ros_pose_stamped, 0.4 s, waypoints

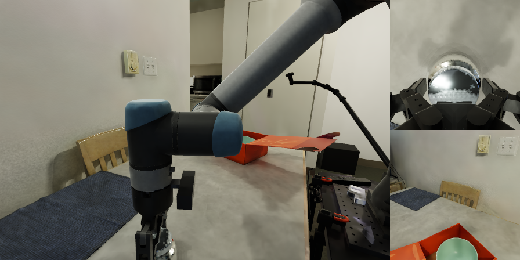R 511 387 39, 0 0 -100, -41 91 0, 85. Camera 292 632 374, 45 -86 -25, -88 -47 0
pose: {position: {x: 0.5115, y: 0.3875, z: 0.0389}, orientation: {x: -0.211, y: 0.977, z: -0.001, w: 0.000}}
gripper: {position: 0.0848}

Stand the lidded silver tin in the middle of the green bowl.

pose: {position: {x: 0.5104, y: 0.3861, z: 0.0342}, orientation: {x: -0.211, y: 0.977, z: -0.001, w: -0.001}}
gripper: {position: 0.0809}
